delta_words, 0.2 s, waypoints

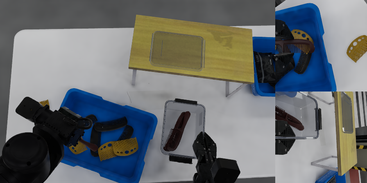R 229 741 111, 8 57 81, 99 5 -13, 4. L -164 777 126, 0 100 0, 51 0 86, 32. Camera 869, 4 94 33, 100 -4 0

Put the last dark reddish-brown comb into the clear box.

R right 0 tipaway 0 close 4 L right 3 up 2 away 1 tipaway 0 close 13
